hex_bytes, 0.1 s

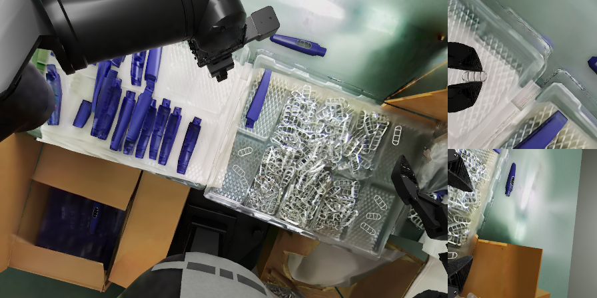R 398 480 -44, 2 58 81, 100 -2 -1, 92. L -21 675 164, 0 100 0, 41 0 -91, 14. Camera 700, 0 100 -8, 100 0 0

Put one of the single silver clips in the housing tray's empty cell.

8008008008008008000007FB806806800800800FFF
